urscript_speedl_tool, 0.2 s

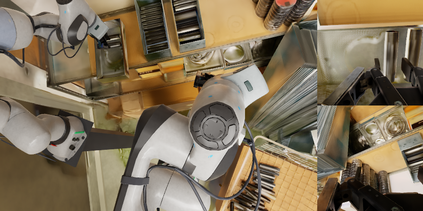R 79 632 173, 16 88 44, -94 1 33, 87. L -419 961 477, 2 100 -2, -9 3 100, 41. Camera 1505, -17 97 16, 99 17 0

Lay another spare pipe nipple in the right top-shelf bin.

speedl(in_tool([0.000, 0.000, 0.000, 0.00, 0.00, 0.00]), a=5) # right
rq_move(0) # right
speedl(in_tool([-0.001, -0.003, 0.047, 0.00, 0.01, 0.01]), a=5) # left
rq_move(136) # left
